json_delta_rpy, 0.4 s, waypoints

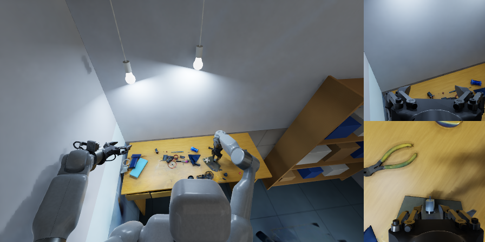R 617 -285 30, -1 -1 -100, -73 -68 2, 34. L 415 334 517, 78 -23 -59, -26 -97 3, 89. Camera -84 11 1212, 70 0 -71, 2 -100 1

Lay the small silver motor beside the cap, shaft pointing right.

{"right": {"position": {"x": -0.1, "y": -0.5, "z": -13.1}, "rotation": {"roll": 0.1, "pitch": 0.0, "yaw": 0.3}, "grip": 0.29}}
